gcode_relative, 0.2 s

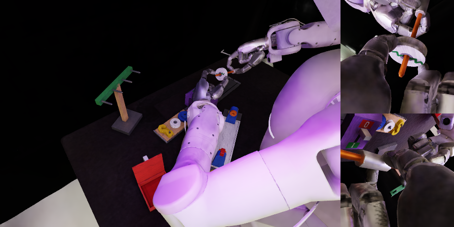R 410 -101 214, -3 57 -82, -100 6 7, 14, tips -53 -84 193, -47 -102 193, -28 -77 100, -9 -79 93, 10 -87 83. L 410 -5 228, 2 -100 -4, 99 3 -17, 44, tips -53 70 198, -53 126 200, -23 75 103, -3 77 97, 16 85 87. Camera 59 525 703, 52 -42 -75, -63 -78 -1

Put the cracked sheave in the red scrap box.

T1 G91 G1 X0.0 Y0.0 Z0.0 A0.0 B0.0 C0.0 S0.0
T2 G91 G1 X0.0 Y11.9 Z3.6 A0.0 B0.0 C0.0 S0.0
